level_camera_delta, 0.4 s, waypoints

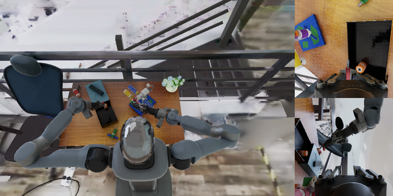R -104 1091 541, -93 4 37, -4 -100 0, 29. L -349 1214 596, 33 84 43, -81 49 -33, 11. Camera 1370, 0 88 48, 100 0 0

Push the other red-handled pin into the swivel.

R479480499519490523501 L559444477518511468489
